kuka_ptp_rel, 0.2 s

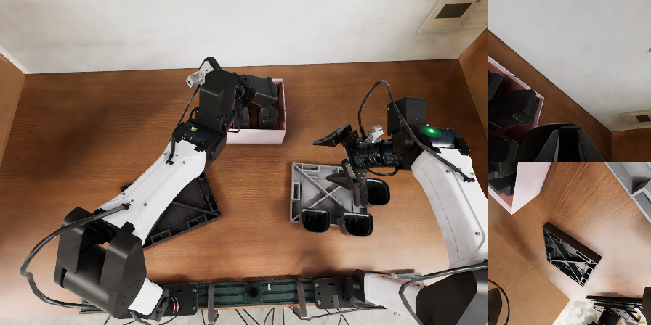R joints -8 85 67 -62 -45 49, 299 -174 204, 21 69 -69, -72 -38 -59, 92. L joints -28 102 75 5 -6 -63, 490 9 267, 86 -35 -36, 12 -56 82, 11. Camera 66 22 794, 37 -1 -93, -4 -100 -1

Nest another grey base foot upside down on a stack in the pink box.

R: PTP_REL {A1 -3.73, A2 -4.42, A3 -4.03, A4 2.03, A5 9.76, A6 -15.29}
R: GRIP(85.4)
L: PTP_REL {A1 -0.97, A2 8.35, A3 15.74, A4 -12.57, A5 -4.32, A6 11.47}
L: GRIP(0.0)
